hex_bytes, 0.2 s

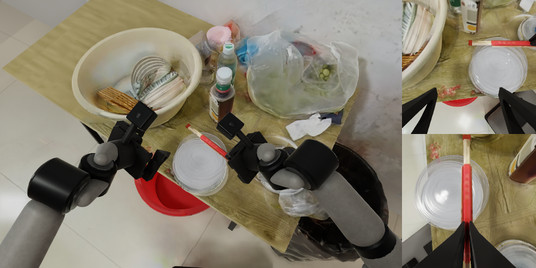R 67 590 247, -46 81 36, 66 4 75, 6. L -115 541 256, 44 72 53, 76 0 -65, 81. Base. Camera 708, -1 89 46, 100 1 0

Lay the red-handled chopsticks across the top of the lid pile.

8BF7338989597EB63EFFF80080080080080080016C800800800
